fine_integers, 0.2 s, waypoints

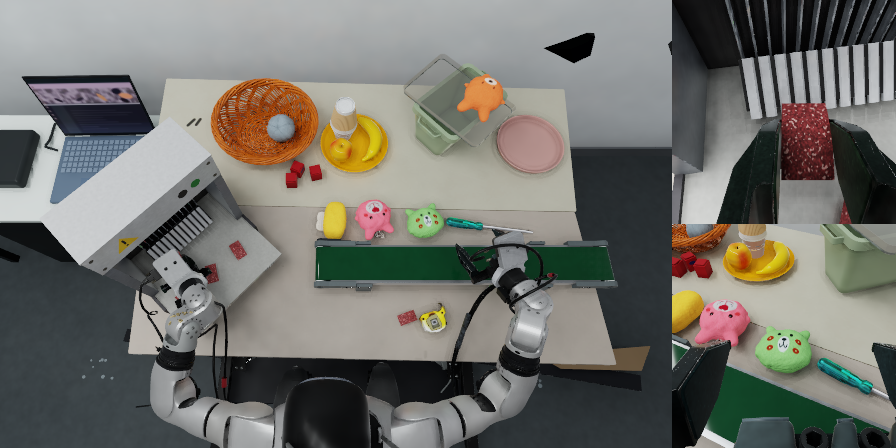R 351 -292 226, 84 34 -43, 38 -93 -1, 82. L 325 342 150, 67 54 -51, 62 -78 -1, 26. Camera 79 -5 1034, 36 0 -93, 0 -100 0
35086,-29245,22564,-24463,-4748,-15429,8180,32516,34174,14988,-23381,-8099,-13234,2579

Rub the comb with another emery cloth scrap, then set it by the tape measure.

35083,-29251,22554,-24454,-4728,-15421,8180,33205,30342,14854,-24698,-5881,-14028,0
